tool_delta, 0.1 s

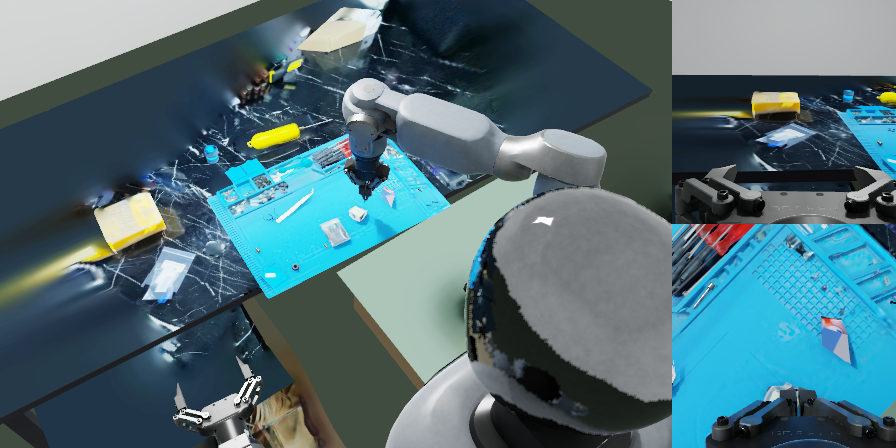R 68 1080 853, 2 100 8, 97 0 -26, 3. L -216 1015 428, -42 28 86, 90 -2 44, 103. Camera 1128, 0 81 59, 100 0 0

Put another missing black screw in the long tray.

R534550502500500500499
